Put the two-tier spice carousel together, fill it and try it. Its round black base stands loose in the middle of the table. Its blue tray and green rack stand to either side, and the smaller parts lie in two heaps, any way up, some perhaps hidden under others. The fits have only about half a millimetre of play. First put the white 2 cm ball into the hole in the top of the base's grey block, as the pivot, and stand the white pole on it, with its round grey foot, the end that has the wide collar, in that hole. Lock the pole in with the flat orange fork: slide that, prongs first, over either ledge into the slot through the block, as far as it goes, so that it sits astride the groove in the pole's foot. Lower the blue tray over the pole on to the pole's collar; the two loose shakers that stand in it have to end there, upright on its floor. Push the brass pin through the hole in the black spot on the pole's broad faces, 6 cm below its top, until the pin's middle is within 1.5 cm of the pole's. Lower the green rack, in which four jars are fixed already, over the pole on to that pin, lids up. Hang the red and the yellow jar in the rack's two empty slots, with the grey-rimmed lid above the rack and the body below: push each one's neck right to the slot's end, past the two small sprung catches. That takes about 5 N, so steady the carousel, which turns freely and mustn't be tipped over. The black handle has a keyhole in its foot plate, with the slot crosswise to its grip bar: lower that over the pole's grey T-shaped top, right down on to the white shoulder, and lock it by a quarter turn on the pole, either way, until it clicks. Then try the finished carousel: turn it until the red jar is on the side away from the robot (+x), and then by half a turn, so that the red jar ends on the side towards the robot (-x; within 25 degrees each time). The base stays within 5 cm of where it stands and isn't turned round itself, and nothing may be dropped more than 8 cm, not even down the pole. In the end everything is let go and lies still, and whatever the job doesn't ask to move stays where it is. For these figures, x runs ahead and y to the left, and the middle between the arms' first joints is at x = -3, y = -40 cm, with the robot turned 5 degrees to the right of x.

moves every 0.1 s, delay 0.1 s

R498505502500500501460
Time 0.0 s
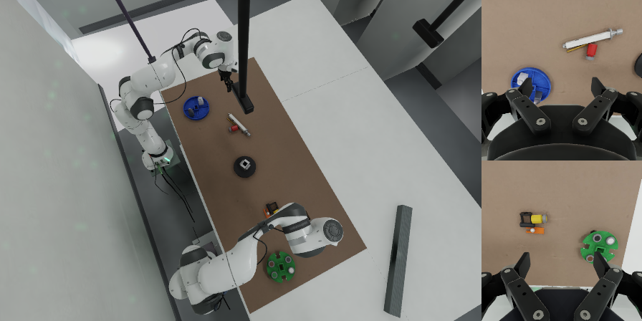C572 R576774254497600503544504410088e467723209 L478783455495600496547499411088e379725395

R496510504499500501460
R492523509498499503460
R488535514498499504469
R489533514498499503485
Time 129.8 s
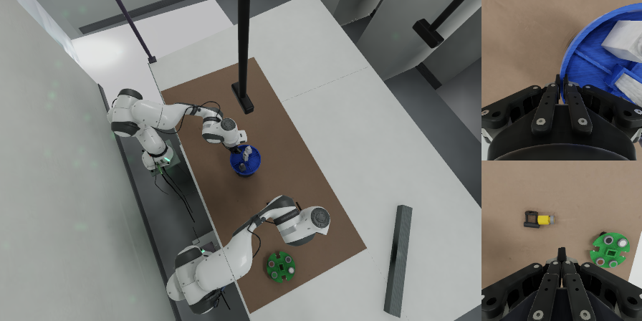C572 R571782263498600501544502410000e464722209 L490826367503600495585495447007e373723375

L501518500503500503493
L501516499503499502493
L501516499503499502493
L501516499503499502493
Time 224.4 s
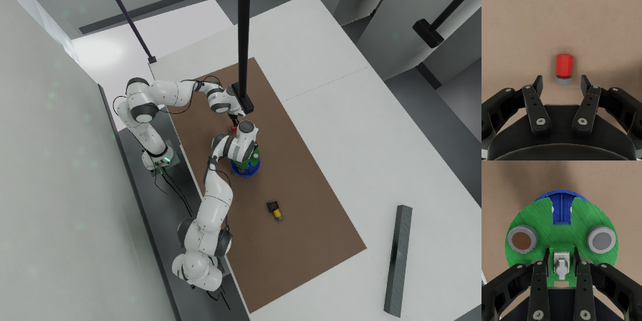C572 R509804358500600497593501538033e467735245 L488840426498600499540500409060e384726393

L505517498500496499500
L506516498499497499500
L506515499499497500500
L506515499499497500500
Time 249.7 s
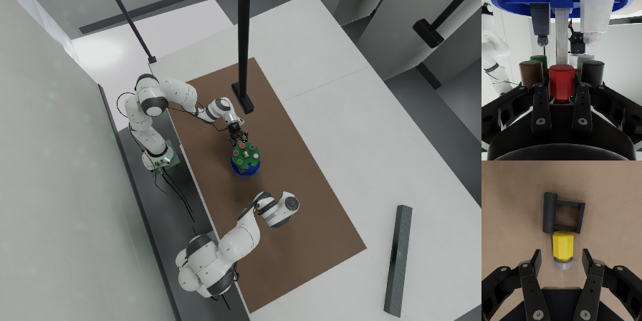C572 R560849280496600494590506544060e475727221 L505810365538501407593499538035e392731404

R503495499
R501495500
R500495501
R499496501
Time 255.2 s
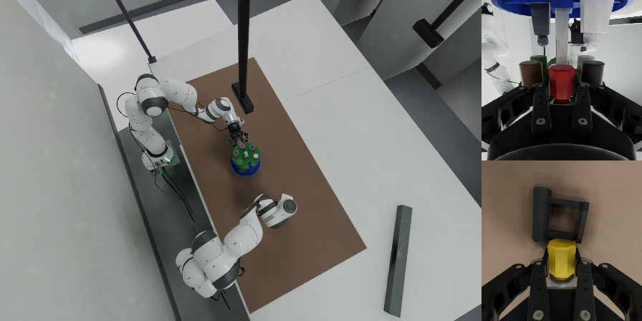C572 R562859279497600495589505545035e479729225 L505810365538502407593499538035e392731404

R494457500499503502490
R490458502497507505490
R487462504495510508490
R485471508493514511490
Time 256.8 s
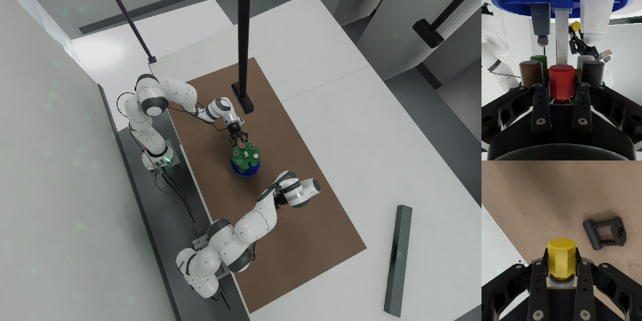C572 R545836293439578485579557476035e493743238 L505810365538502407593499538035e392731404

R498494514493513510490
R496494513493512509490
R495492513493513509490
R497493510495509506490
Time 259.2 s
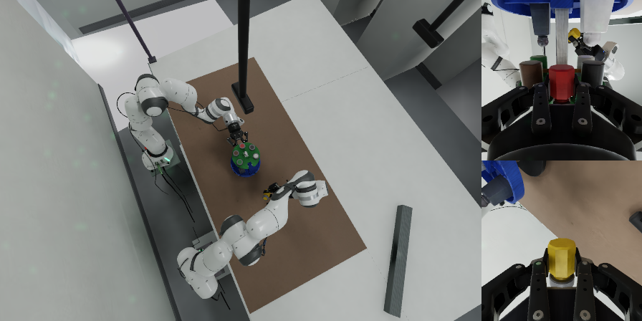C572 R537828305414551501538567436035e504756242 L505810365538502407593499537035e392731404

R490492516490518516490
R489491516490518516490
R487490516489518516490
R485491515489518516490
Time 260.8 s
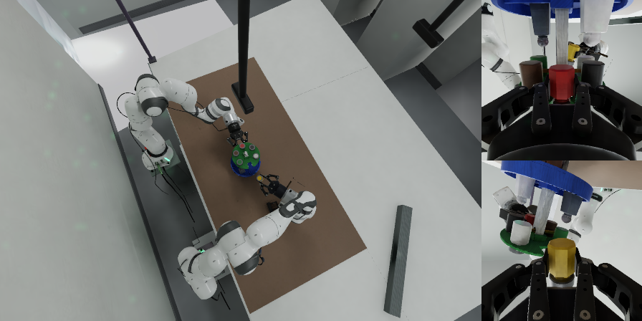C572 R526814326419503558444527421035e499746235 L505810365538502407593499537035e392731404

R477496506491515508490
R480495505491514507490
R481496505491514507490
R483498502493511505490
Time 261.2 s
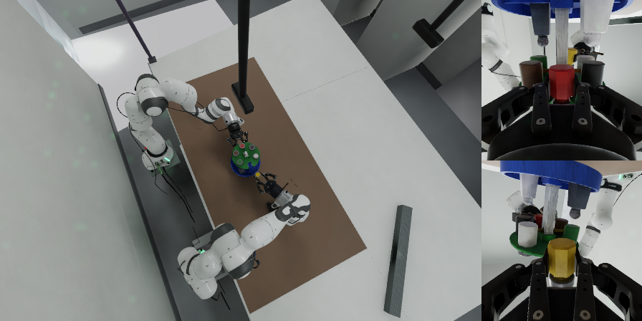C572 R523811330428499570431512429035e494740232 L505810365538502407593499537035e392731404

R483499501494510504490
R484499501494509504490
R484499503493510504490
R484500502494509504490
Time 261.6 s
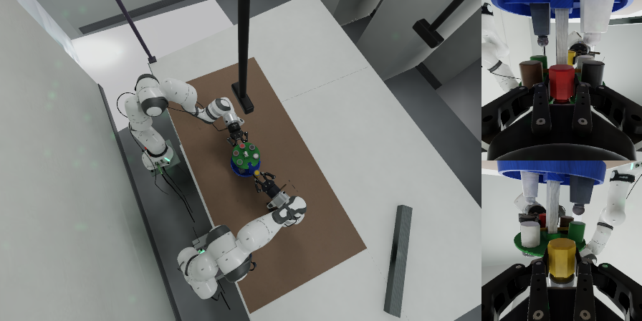C572 R521810332434497575425505434035e490737230 L505810365537502407593499537035e392731404

R484500501494508503490
R484500500494507502490
R487501498495506501490
R488502497496505499490
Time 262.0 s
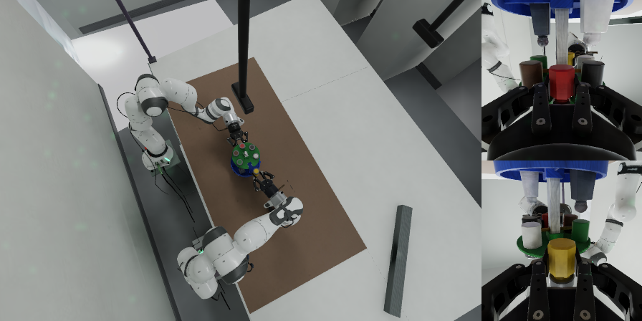C572 R520809334438497578422499438035e487735229 L505810365537502407593499537035e392731404

R489503496497504498490
R489504496497503498490
R489504496497502498490
R489504496498502498490
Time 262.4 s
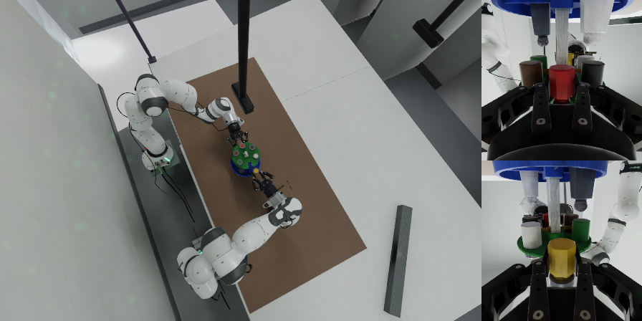C572 R520809334439498579421498439035e486734228 L505810365537502407593499537035e392731404

R490502496498502498490
R492501496
R495501497
R499501498
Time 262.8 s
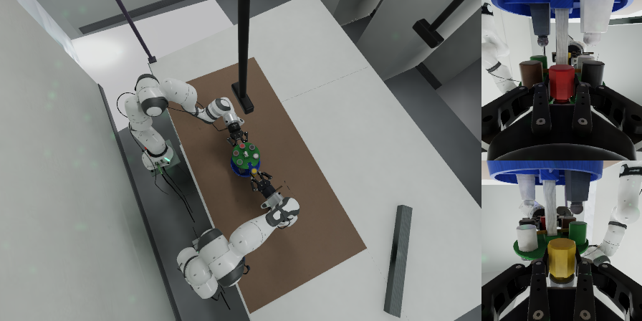C572 R517809333440500580420498440035e484732227 L505810365537502407593499537035e392731404

R501502499
R503503500
R503503501
R502502502
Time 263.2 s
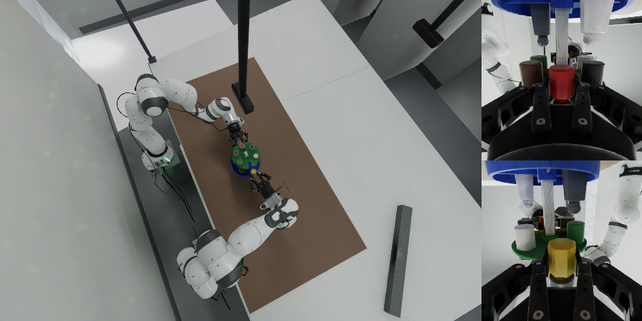C572 R517809332441500581419498441035e483731226 L505810365537502407593499537035e392731404

R501502502
R501502502
R501502502
R502502501
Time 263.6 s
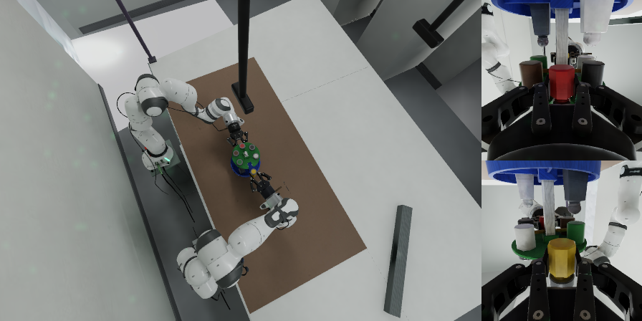C572 R517809333441500581419498441035e483731226 L505810365537502407593499537035e392731404

R502502501
R502502501
R502501501
R502500501
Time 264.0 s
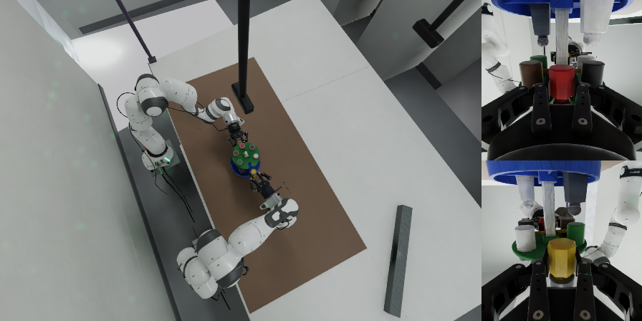C572 R517810333441500581419498441035e483732226 L505810365537502407593499537035e392731404

R501498501
R501498501
hold
hold
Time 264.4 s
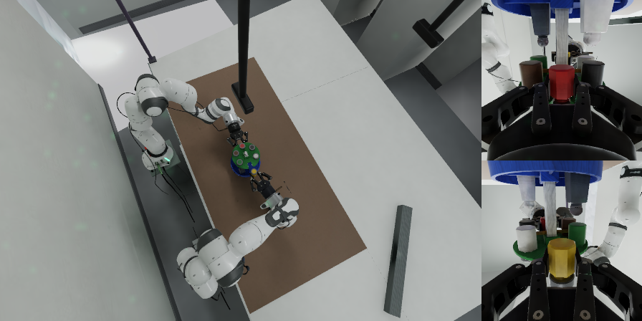C572 R517809333441500581419499441035e483732227 L505810365537502407593499537035e392731404

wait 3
R498500502
R497500504
R496500507499500501490
R495500510
R494501511498500501490
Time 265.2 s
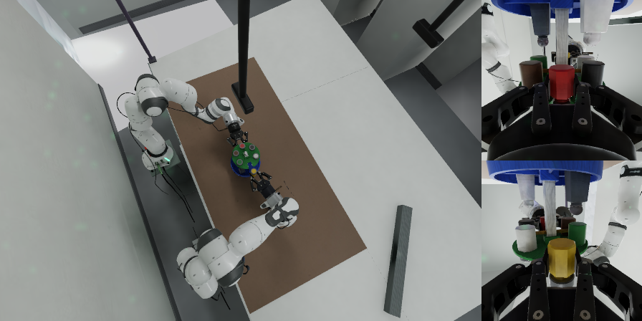C572 R517809334440500580420499440035e483732227 L505810365537502407593499537035e392731404

R495501512497501501490
R496502512497501501490
R497502513497501501490
R498501511497501501490
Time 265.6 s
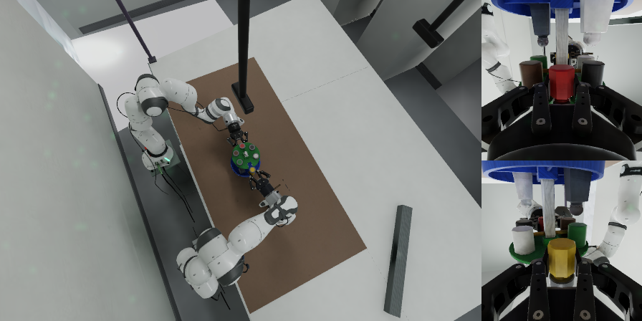C572 R515809336440499580420499440035e483732228 L505810365537502407593499537035e392731404

R499502510497501501490
R500502510496501501490
R500503509496502501490
R500503508496502500490
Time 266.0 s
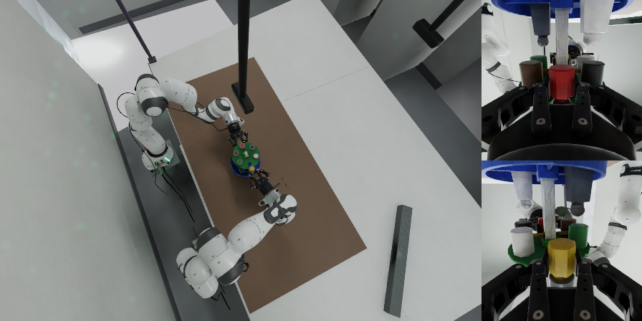C572 R514809337440500580420498440035e483732228 L505810365537502407593499537035e392731404

R500503507497501500490
R500503506497501501490
R500503506497501501490
R500504505497501501490
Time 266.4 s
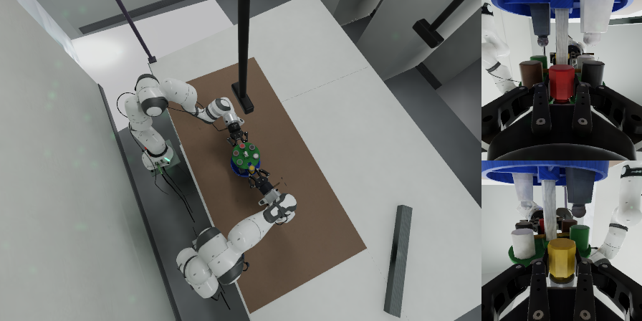C572 R514810338440500580420498440035e483733229 L505810365537502407593499537035e392731404

R500504506497501501490
R500504506497501501490
R500503506497501500490
R500502507497501500490
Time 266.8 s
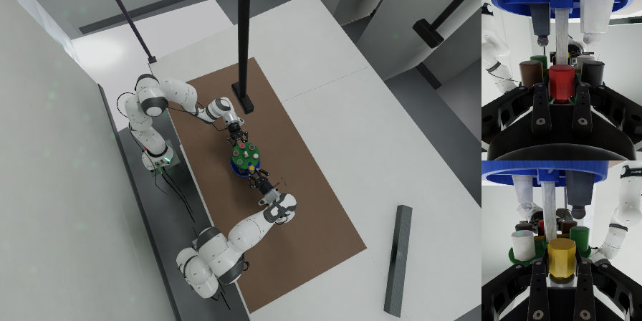C572 R514810338440501580420498440035e483733229 L505810365538502407593499538035e392731404

R499501507497501500490
R499501507497501500490
R498501507497501500490
R497501506497501500490
R496501505497502500490
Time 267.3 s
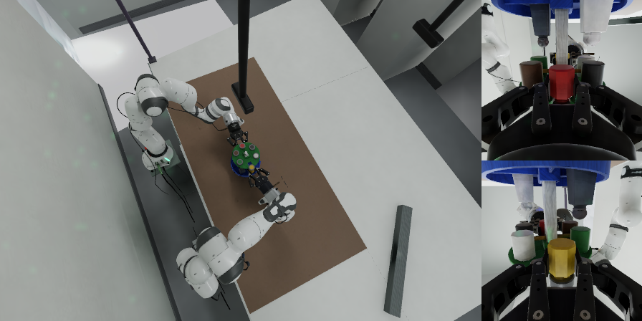C572 R514810339440501580420498440035e483733229 L505810365538502407593499538035e392731404

R496501504497502501490
R495501503497502501490
R495501502497501500490
R495501502497501500490
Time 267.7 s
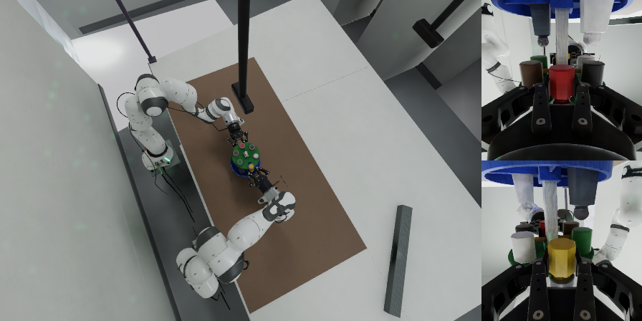C572 R513810340440501580420498440035e483733229 L505810365537502407593499537035e392731404

R495501502497501500490
R496501504497501500490
R497501505497501500490
R496501507497501500490 L500500499500500500490
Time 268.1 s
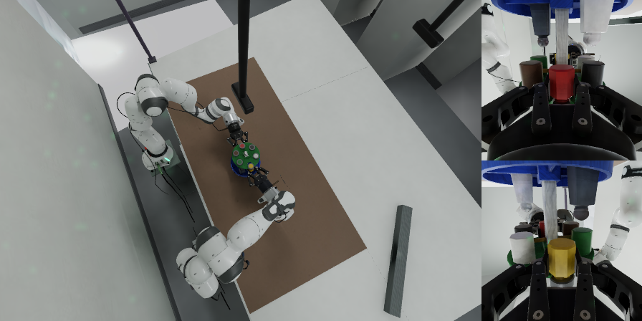C572 R513810341440502580420498440035e483733230 L505810365537502407593499537035e392731404

R495501509497501500490 L500500497
R495501510497501500490 L500500496
R494501512 L500500495
R493501514 L500500494
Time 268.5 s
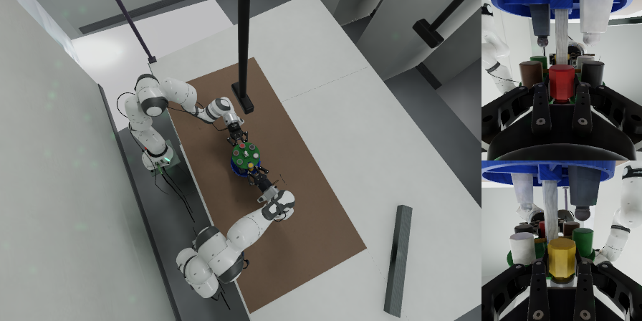C572 R513810342440502580420498440035e483733230 L505810366538502407593499538035e392731404

R492501514 L500500494
R493501514 L500500494
R494501513 L500500494
R496501509499501499490 L500500495
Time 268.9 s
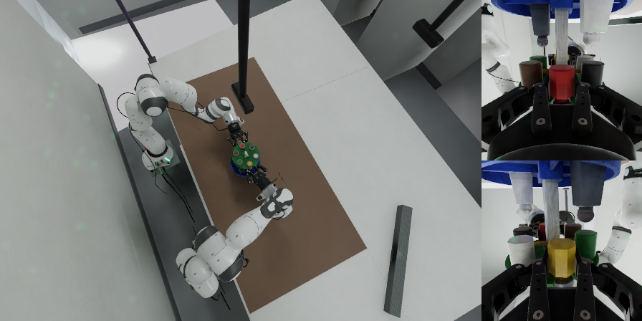C572 R511810344440503580420498440035e482733230 L505810365538502407593499538035e392731404

R498501508500500497490 L500500494
R497501507499501499490 L499500494
R497501507498501501490 L499500494
R496501506498501503490 L499500494
R496500506497501505490 L499500494
R497500506498501503490 L499500494
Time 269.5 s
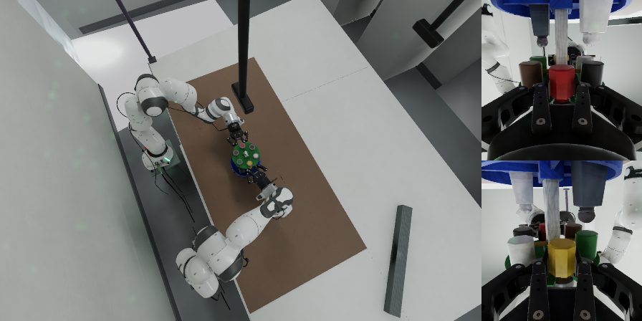C572 R511810345440503580420497440035e482733231 L505810366538502407593499538035e391731404

R497501505500500500490 L499500494
R498501503501500501490 L499500496
R499501502502501501490 L499500497
R499501502 L499500497
R499501502 L499500497
R499501502 L499500497
R499501502 L499500497
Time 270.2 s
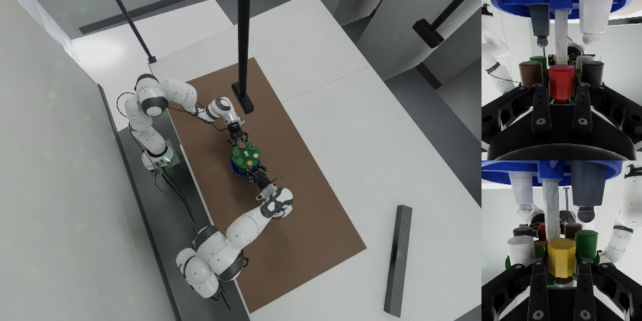C572 R511810345440502580420496440035e482733231 L505810366538502407593499538035e391731404

R499501502 L499500497
R499501502 L499500497
R499501502 L499500497
R499501502 L499500497
R499501502501501501514 L499500497
R499501502501501501514 L499500497
R499501502501501501514 L499500497
R499501501501500501511 L499500497
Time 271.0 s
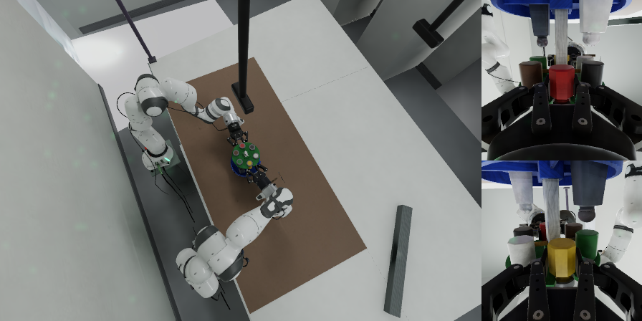C572 R511810346441502580420496441049e482733231 L505810365538502407593499538035e391731404

R499502500 L499500498
L499500498
R501499498 L499500498
R501498498 L499500498
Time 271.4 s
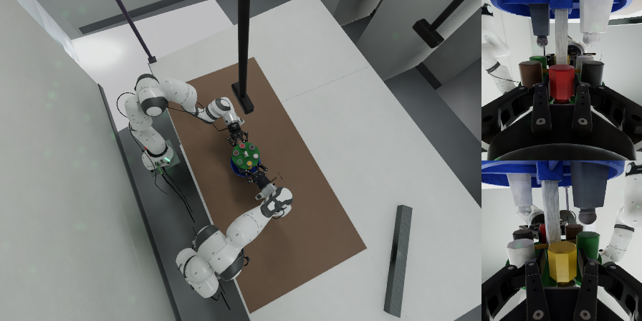C572 R511811346440501580420495441049e483733231 L505810365538502407593499538035e391731404

R501498498 L499500498
R500498498 L499500498
L499500498
R501499496 L499500498
